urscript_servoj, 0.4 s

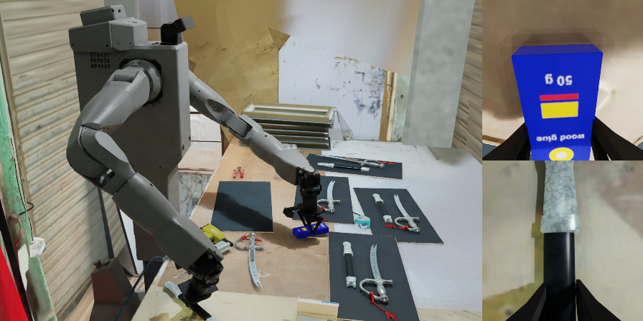R joints 1 -82 43 83 14 54 53, 263 -572 19, -35 36 -86, 71 71 1, 24. L joints 51 6 -73 -55 -48 -18 75, 636 -81 29, 6 3 -100, -39 92 0, 49. Camera 540 -1752 914, -10 93 -34, 99 11 0
servoj([0.0164, -1.4354, 0.7589, 1.4401, 0.2358, 0.9443, 0.9208]) # right
rq_move(187) # right
servoj([0.8880, 0.1107, -1.2669, -0.9554, -0.8344, -0.3185, 1.3036]) # left
rq_move(115) # left

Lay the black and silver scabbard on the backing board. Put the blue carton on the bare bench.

servoj([0.0292, -1.5487, 0.7614, 1.6175, 0.1202, 0.8212, 0.9314]) # right
rq_move(255) # right
servoj([0.8616, 0.2448, -1.2268, -1.1921, -0.7977, -0.2290, 1.4101]) # left
rq_move(235) # left
